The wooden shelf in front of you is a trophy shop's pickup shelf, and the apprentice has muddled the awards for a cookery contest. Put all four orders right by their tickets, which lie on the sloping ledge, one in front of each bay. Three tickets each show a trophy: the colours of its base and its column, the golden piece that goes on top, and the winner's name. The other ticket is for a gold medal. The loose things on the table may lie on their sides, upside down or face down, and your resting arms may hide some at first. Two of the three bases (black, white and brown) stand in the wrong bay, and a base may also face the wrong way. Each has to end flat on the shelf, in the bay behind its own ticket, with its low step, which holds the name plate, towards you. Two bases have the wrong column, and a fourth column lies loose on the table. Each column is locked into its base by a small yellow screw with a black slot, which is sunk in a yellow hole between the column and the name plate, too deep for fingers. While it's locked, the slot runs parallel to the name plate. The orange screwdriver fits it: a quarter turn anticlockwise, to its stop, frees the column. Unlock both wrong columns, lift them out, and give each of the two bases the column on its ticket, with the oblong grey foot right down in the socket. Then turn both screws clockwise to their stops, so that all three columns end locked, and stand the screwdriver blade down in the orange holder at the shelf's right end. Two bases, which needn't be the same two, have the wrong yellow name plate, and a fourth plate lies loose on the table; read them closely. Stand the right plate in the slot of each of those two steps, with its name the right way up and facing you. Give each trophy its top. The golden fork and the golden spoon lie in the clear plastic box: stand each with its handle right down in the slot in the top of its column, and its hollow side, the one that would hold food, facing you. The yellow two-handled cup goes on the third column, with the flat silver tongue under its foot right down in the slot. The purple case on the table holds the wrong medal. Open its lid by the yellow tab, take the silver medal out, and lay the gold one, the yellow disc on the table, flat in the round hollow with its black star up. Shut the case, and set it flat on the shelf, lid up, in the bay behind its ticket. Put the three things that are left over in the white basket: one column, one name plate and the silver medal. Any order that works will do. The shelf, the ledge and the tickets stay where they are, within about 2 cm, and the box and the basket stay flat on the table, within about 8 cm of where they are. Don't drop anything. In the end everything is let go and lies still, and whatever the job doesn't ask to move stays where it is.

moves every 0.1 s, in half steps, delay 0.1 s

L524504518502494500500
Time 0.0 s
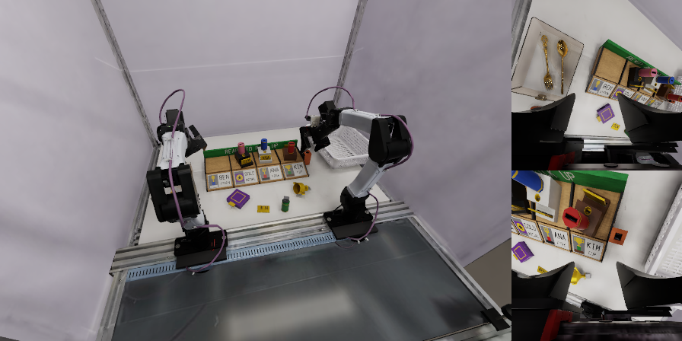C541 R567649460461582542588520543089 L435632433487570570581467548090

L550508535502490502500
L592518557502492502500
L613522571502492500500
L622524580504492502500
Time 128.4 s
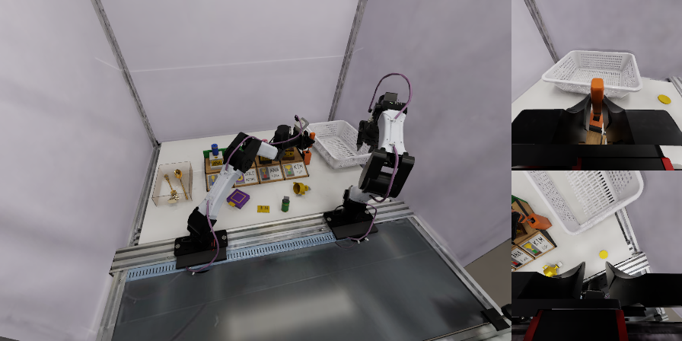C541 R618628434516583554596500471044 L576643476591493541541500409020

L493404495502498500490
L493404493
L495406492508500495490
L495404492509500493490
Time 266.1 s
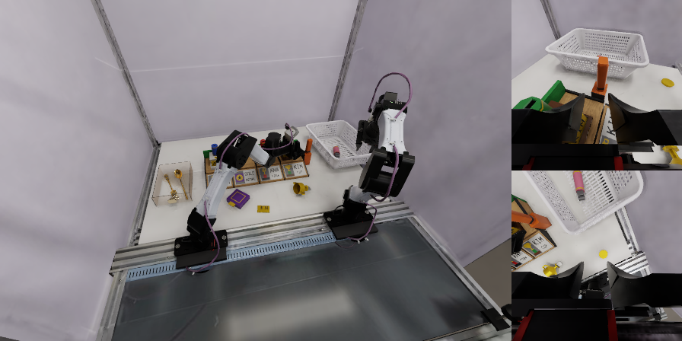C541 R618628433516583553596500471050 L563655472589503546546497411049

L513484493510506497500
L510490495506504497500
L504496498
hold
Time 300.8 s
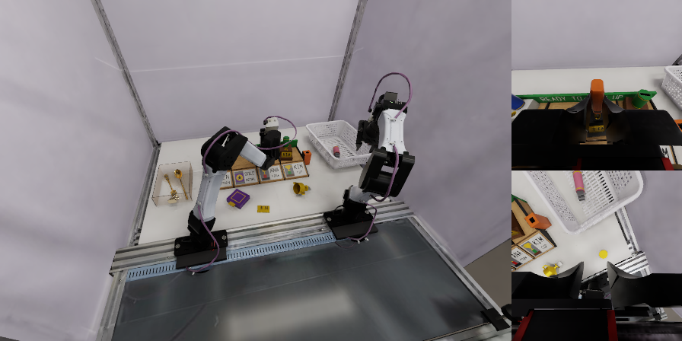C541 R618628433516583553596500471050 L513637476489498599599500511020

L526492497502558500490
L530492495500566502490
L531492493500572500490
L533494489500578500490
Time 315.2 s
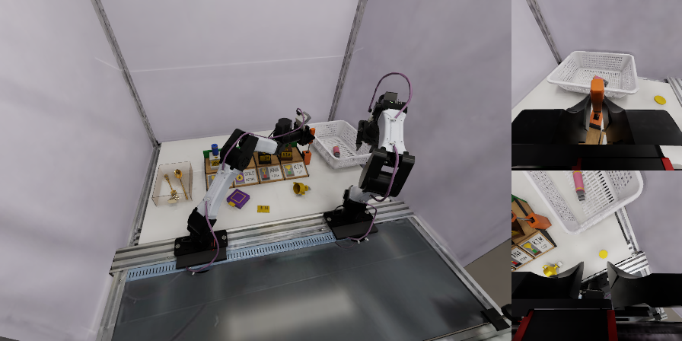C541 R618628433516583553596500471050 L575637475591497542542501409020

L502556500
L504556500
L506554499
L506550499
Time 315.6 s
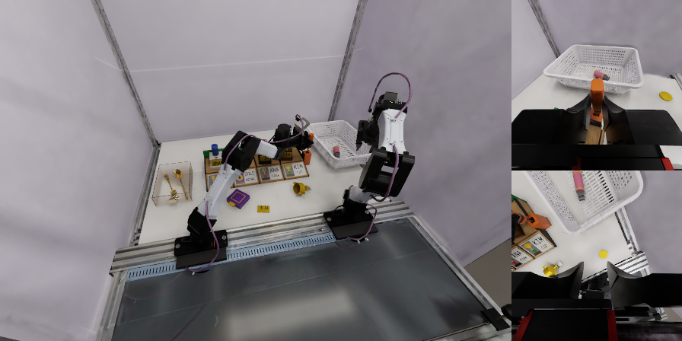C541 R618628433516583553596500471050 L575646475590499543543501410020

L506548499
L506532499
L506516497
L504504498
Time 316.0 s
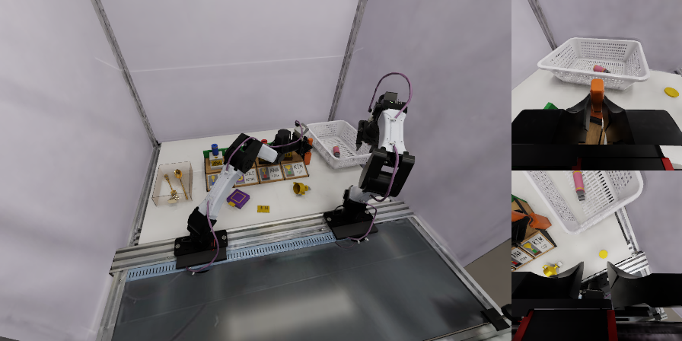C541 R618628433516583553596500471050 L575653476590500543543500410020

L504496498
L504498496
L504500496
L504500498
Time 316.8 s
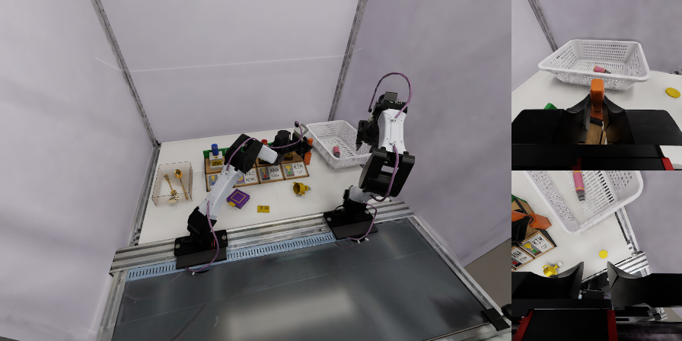C541 R618628433516583553596500471050 L575653476590498543543501410020

L502498498
L502496498
L502496498
L502496498
L502496498
L502496498
L502496500
L500496500
L500496500
L500496500
L502496500
L502496500
L500496500
hold
R500500500500500500520 L500496500500502500519
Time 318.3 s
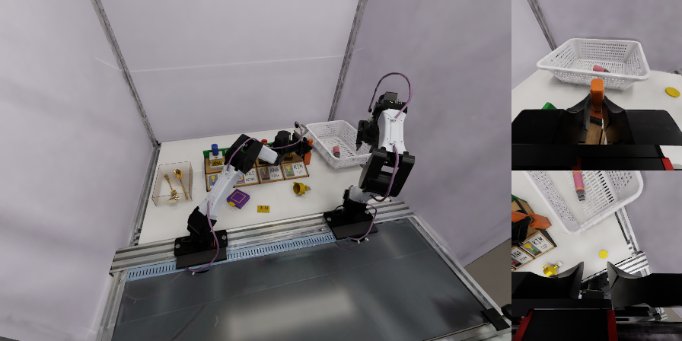C541 R618628433516583553596500471050 L575653476590498543543501410020

R500500500500500500520 L502496498500502500519
R500500500500500500515 L502496498500502500518
L500496502
L498496504
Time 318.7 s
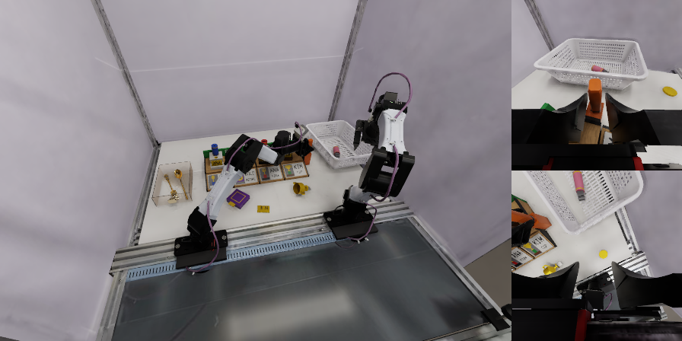C541 R618628433516583553596500471069 L575653475591498541541500409037

L498496504
L498496504
L498496504
L498498504
L482494498
L465492491504498500500
L446496483
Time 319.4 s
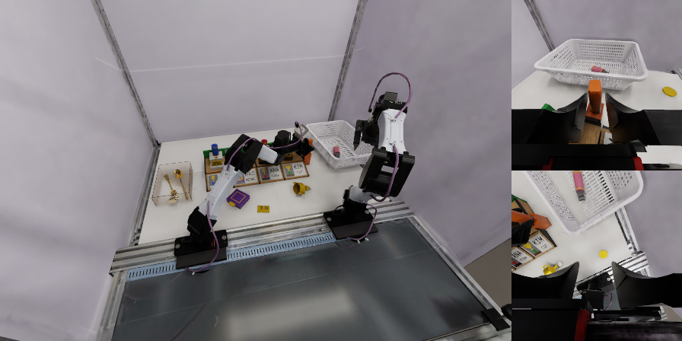C541 R618628433516583553596500471069 L575653475591498541541500409037

L430490479504498500500
R487504509508506499500 L421470472504494498500
R473506517514510497500 L418456466504490498500
R440516526524510498500 L408454447500486500500
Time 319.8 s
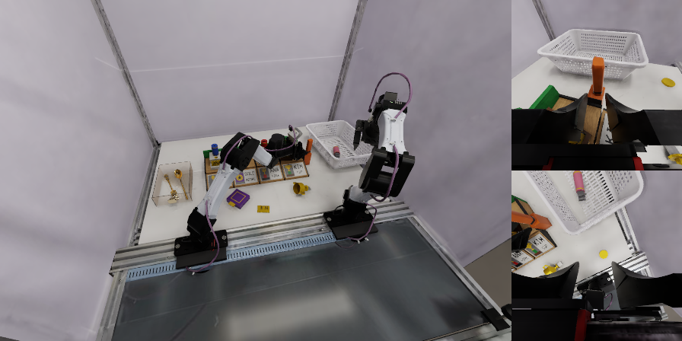C541 R617628434516583554596500470069 L566657471590502543543498410037

R421520532530510495500 L399452433498482502500
R405524537536510497500 L384456423495478507500
R400522544540512498500 L374456420495474509500
R389522553544512500500 L367462418493472509500
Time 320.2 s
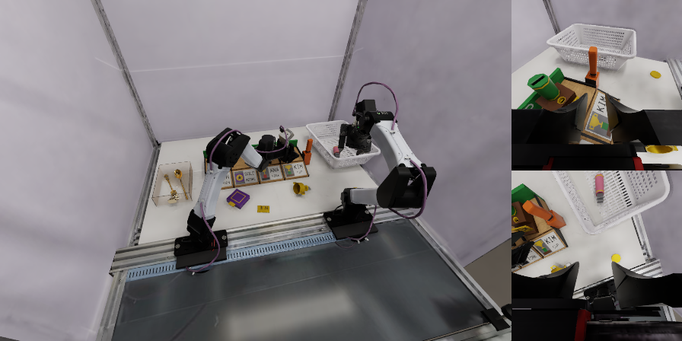C541 R601633436512577563598502478069 L551651459587507548549496413037

R377520558551514503500 L365476417489472511500
R363520562553512505500 L367496417483472516500
R355522562555512507500 L367510417478472518500
R352524565553510507500 L366526423470468521500
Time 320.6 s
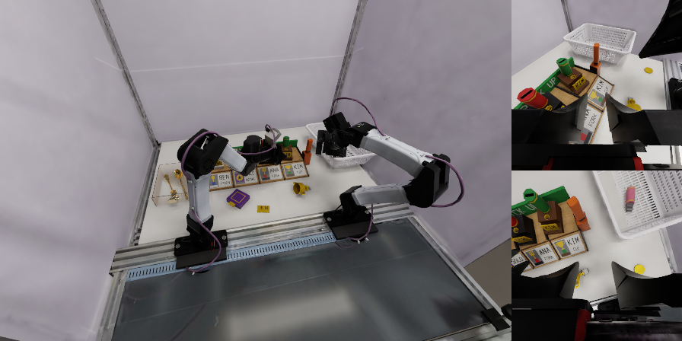C541 R578639440505565575599505489069 L533642446581510558558496419037

R347524561553508507500 L362538427462464524500
R349518559555508509500 L355546434454458527500
R349514555555506509500 L347552437446454527500
R356512550553504509500 L341556433441450530500
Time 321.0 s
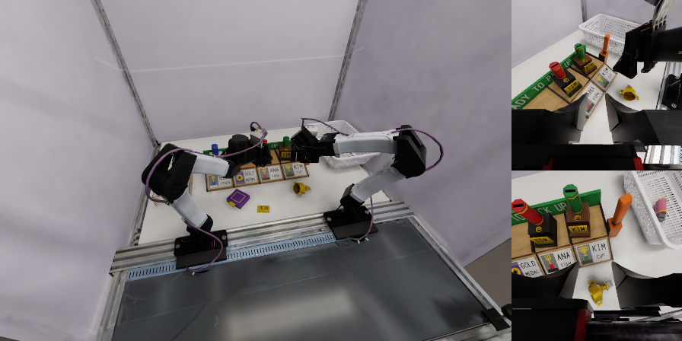C541 R549650447502550586600502497069 L512635435569521570572492431037

R362512546551502507500 L334562430437448530500
R371506541547502507500 L332562422435448530500
R379498538543500506500 L332546422436448528500
R395488534537502506500 L331528420438448526500
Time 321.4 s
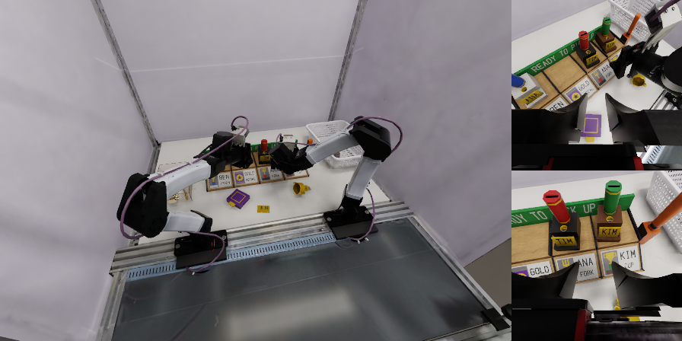C541 R530660451499537593600499502069 L489635427547542578588487454037

R410484529533502505500 L331520416438450524500
R438480520527504505500 L333520414438450524500
R457478514520504504500 L337520411438452522500
R471476511518504504500 L353518416442456522500
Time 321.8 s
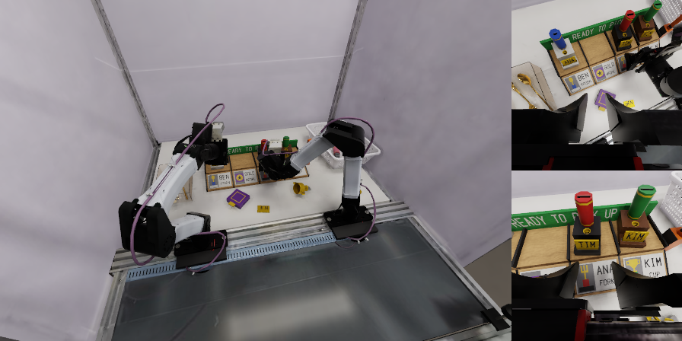C541 R519663454496528596600500504069 L465630421522558578597488481037

R475474510517504504500 L366514421445462517500
R477482508514504503500 L393514434453470513500
R480488504510504499500 L410514444459476508500
R484486504508506499500 L439518456466484505500
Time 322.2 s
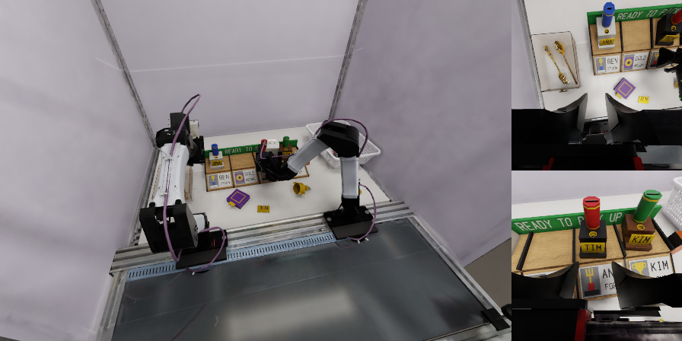C541 R516662455495524597600500505069 L443627413497572569599495510037

R490484501508506499500 L458516464474490503500
R494484501508506501500 L473512472480494502500
R498486500506506499500 L476510478484496502500
R498488500506506499500 L485512485486498499500
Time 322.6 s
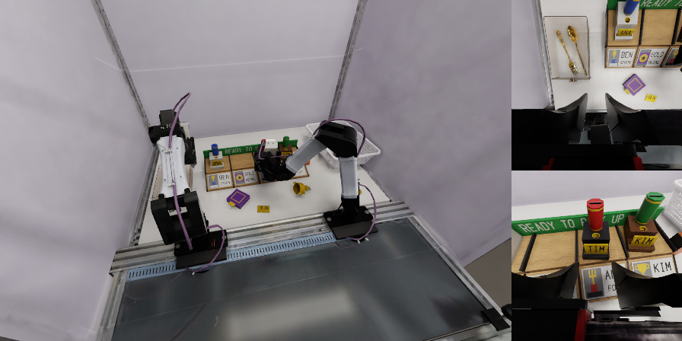C541 R515662456495523597600501505069 L435627409490578562598499518037

R500490498506506499500 L491514489488500499500
R500492498504504500500 L499516490490502499500
R500494500 L501514494492502499500
R500494502 L501514494492502499500
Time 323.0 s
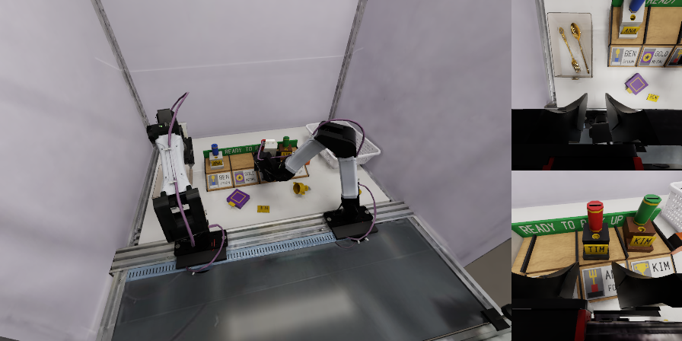C541 R515661455497521598600500503069 L433627408488579560598500520037

R500496502 L501512494492502499500
L501512494492502499500
L502510496494502499500
L502506498
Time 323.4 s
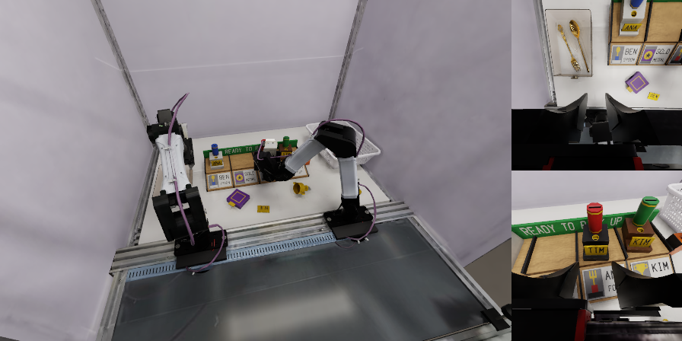C541 R515661455497520598600500503069 L433628407489581557598500519037

hold
hold
hold
R498500522500496500500
R494502545500494500500
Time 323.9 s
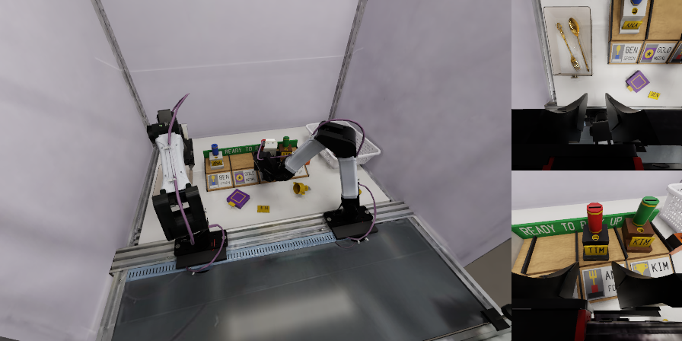C541 R515660455497520598600500503069 L434628407489581557598500519037

R495506557500494498500
R496512561
R491512547498494498500
R488508537498494500500
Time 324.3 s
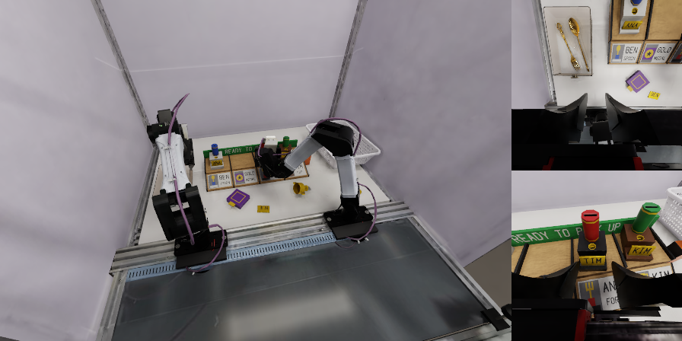C541 R516661463499520598600499501069 L434628407489581557598500519037

R484506522498492502500
R489506513498494502500
R493506509498494502500
R492506505498494500500
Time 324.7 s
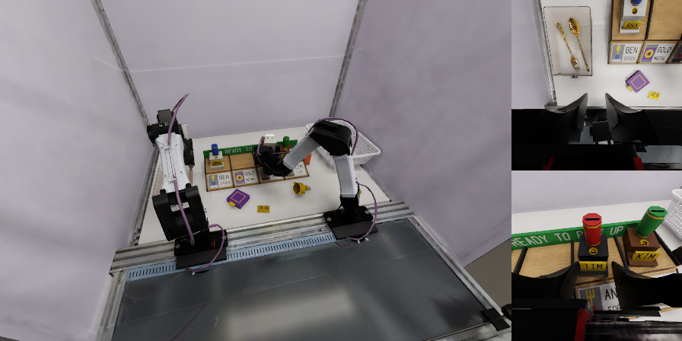C541 R515661466498520598600500502069 L434628407489581557598500519037

R492506503498494500500
R492508503
R494506503
R496504502
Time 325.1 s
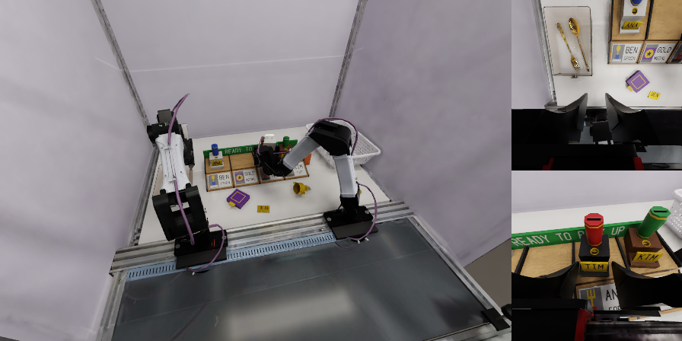C541 R515662467496520598600499504069 L434628407489581557598500519037

hold
hold
hold
hold
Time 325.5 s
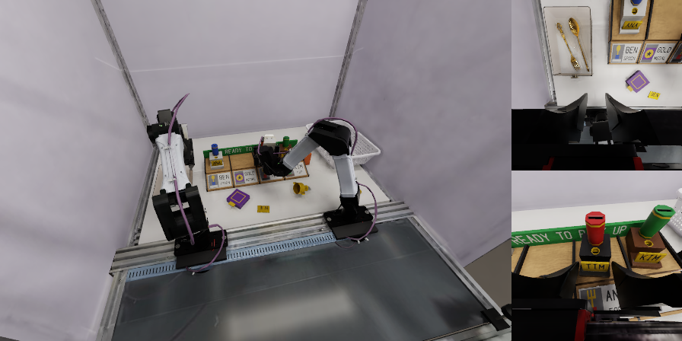C541 R514662467495521598600499505069 L434628407489581557598500519037

hold
R500498500500502500460
R500498500500502500460
R500498500500502500460
R502502500500502500460
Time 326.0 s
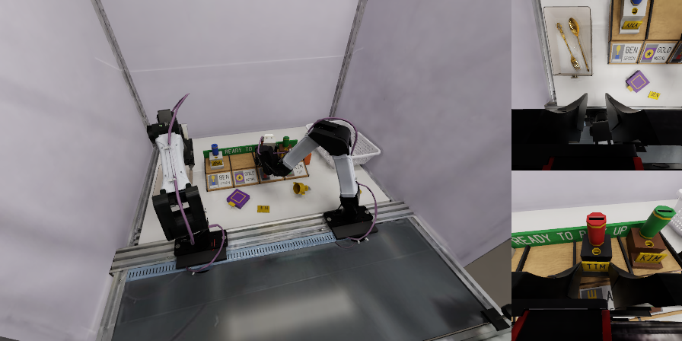C541 R514662467495521598600500505053 L434628407489581557598500519037

R504502500500502500460
R504502500500502500460
hold
R504502500
R504502500
R504502500
R504502500
R504502500
R504502500
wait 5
R502492502
R500482504498500496490
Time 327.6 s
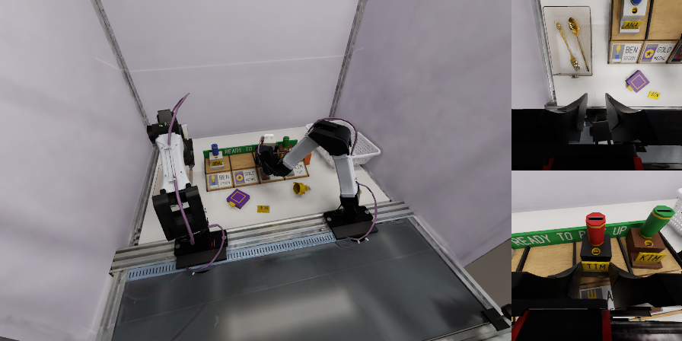C541 R514662467496520598600500504053 L434628407489581557598500519037

R500466504
R498450502
R500434502
R500418502503500506490
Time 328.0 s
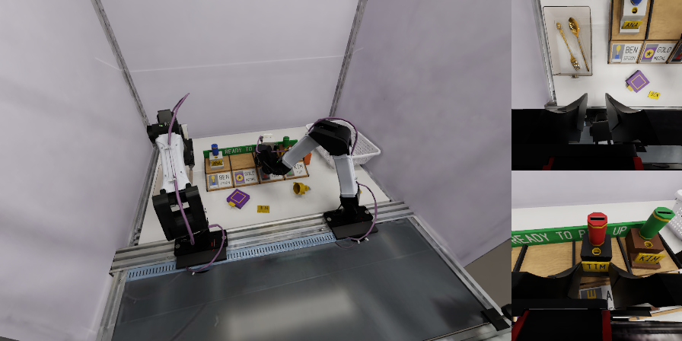C541 R514662467497522597600497504053 L434628407489581557598500519037

R498426502505500508490
R496442502505498508490
R496462502503498506490
R496470500
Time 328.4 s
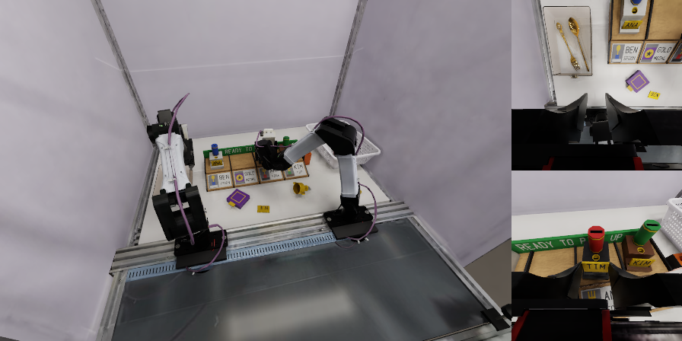C541 R514656467497522598600497503053 L434628407489581557598500519037

R496470502503498506490
R494468503503498508490
R494468503503496508490
R492472503503496508490
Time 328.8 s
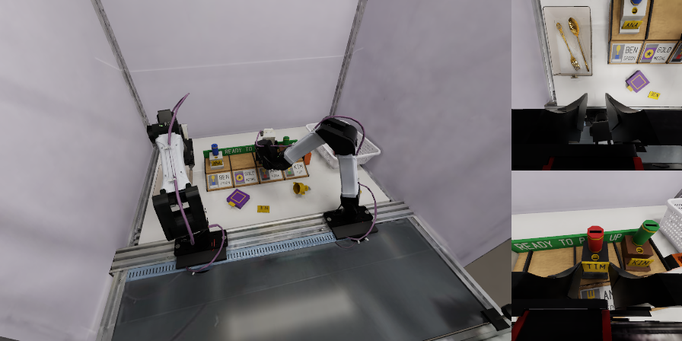C541 R515655467498522598600497503053 L434628407489581557598500519037

R494484501
R492498501
R492506499
R494506499
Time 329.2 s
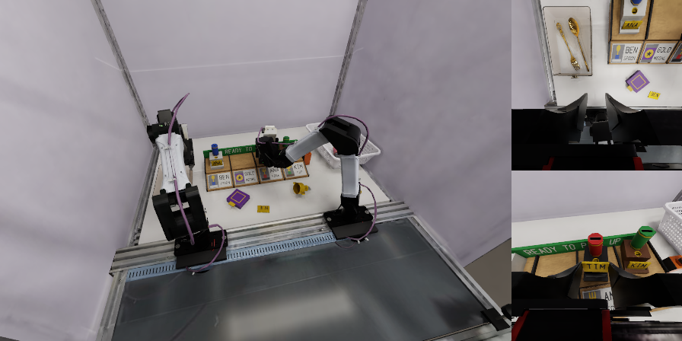C541 R515651468497520598600500503053 L434628407489581557598500519037

R496506498
R496504500
R498504500
R500504500
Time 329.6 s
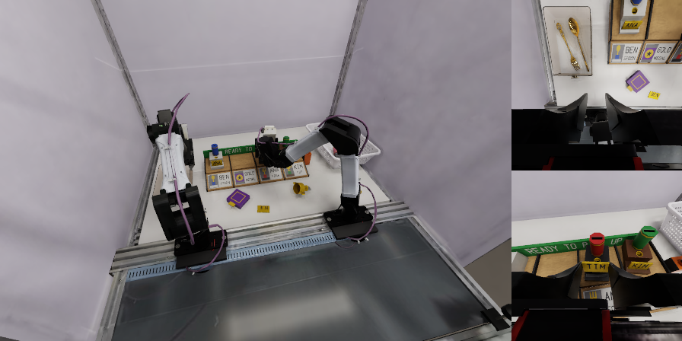C541 R514651467495521598600500505053 L434628407489581557598500519037

R500504500
R500504500
R502506500
R502506500
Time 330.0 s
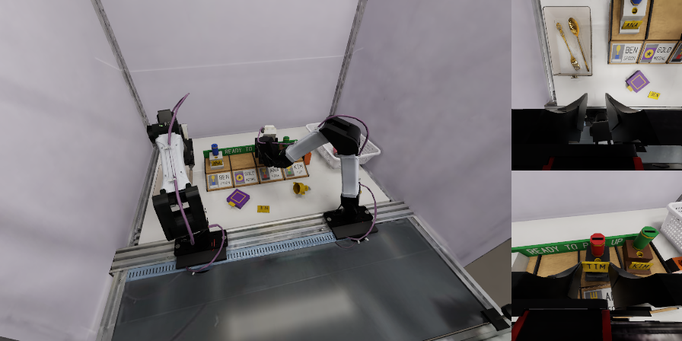C541 R514651468495520598600501505053 L434628407489581557598500519037

R502506500
R502506500
R502506500
R502506500
R502506500
R527490493493502489490
R553472489486500479490
R585436486481502474490
R605394484480502478490
R611374483478500482490
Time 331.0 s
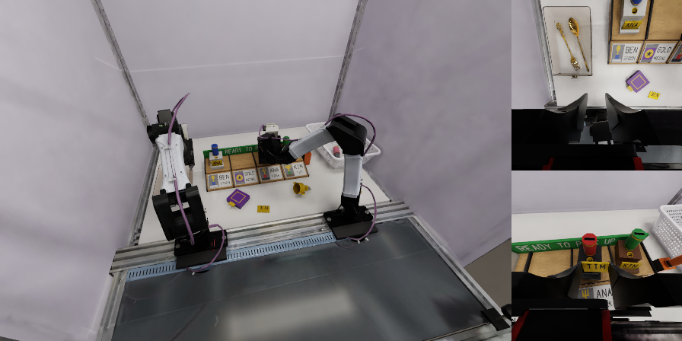C541 R522644467498526597600493504053 L434628407489581557598500519037

R607374486476496484490
R613416505467494487490
R621460520459492488490
R637506541451494489490
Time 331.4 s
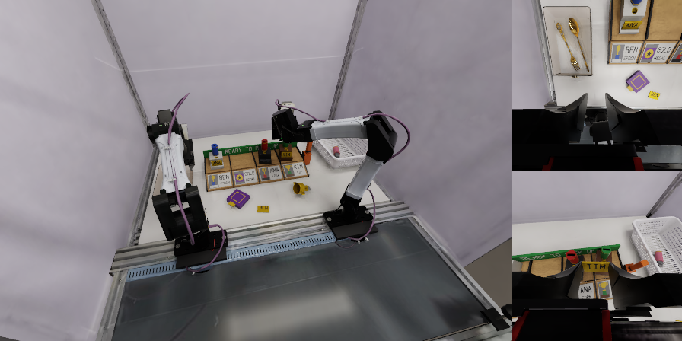C541 R539625471500534594600493502053 L434628407489581557598500519037

R639532547445492489490
R637536549443492493490
R633530549443492497490
R626530552443492497490
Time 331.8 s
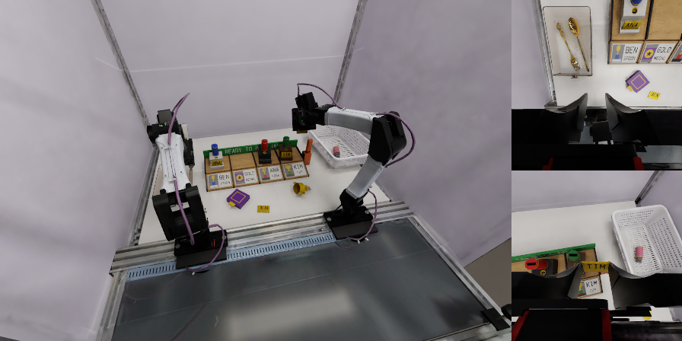C541 R565627482507554584600491498053 L434628407489581557598500519037

R624540552440492498490
R619542551442492500490
R617536551446494503490
R600542557458494506490
